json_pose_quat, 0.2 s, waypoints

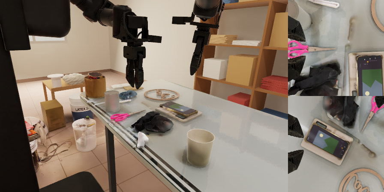R 449 -230 182, -7 12 -99, 87 50 0, 27. L 251 -89 123, 0 0 -100, 0 -100 0, 31. Camera -172 -722 340, 57 76 -32, 80 -60 1
{"right": {"position": [0.449, -0.230, 0.182], "rotation": [0.062, -0.500, -0.863, -0.034], "gripper": 0.027}, "left": {"position": [0.251, -0.089, 0.123], "rotation": [0.001, -1.000, 0.000, 0.002], "gripper": 0.031}}

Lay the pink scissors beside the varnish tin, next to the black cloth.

{"done": true}
